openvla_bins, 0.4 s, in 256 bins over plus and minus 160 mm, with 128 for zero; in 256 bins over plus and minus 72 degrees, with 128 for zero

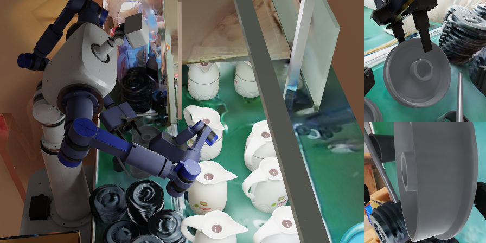R -120 161 2201, -65 51 57, 76 49 43, 82. L -215 62 2208, 59 78 -21, -68 35 -65, 81. Camera 1774, 0 -70 -71

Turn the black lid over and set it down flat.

137 139 138 128 130 126 255 128 128 128 128 128 128 254
